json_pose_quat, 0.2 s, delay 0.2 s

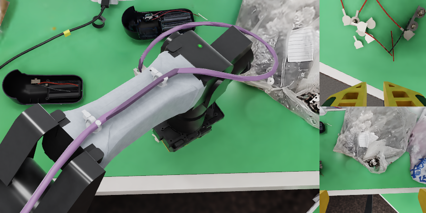R 277 -277 308, 46 -1 -89, -2 -100 -1, 93. L 244 -28 56, -8 6 -99, 50 -86 -10, 14. Camera 18 1 856, 33 0 -94, -3 -100 -1
{"right": {"position": [0.277, -0.277, 0.308], "rotation": [0.000, 0.971, -0.012, 0.238], "gripper": 0.093}, "left": {"position": [0.244, -0.028, 0.056], "rotation": [0.041, -0.963, -0.263, 0.032], "gripper": 0.014}}

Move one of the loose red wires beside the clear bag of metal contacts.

{"left": {"position": [0.259, -0.042, 0.039], "rotation": [0.012, -0.943, -0.332, 0.004], "gripper": 0.012}}
